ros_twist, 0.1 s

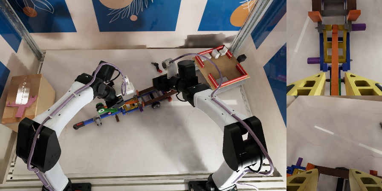R 449 -87 162, 57 62 -54, 53 -78 -33, 36. L 362 79 130, 16 -41 -90, -93 -37 0, 22. Camera -37 -10 905, 48 -1 -88, -2 -100 0

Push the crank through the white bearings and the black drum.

right_twist: {linear: {x: 0.067, y: -0.015, z: -0.030}, angular: {x: -0.13, y: -0.08, z: -0.04}}
right_gripper: {position: 0.037}
left_twist: {linear: {x: 0.000, y: 0.000, z: 0.000}, angular: {x: 0.00, y: 0.00, z: 0.00}}
left_gripper: {position: 0.022}
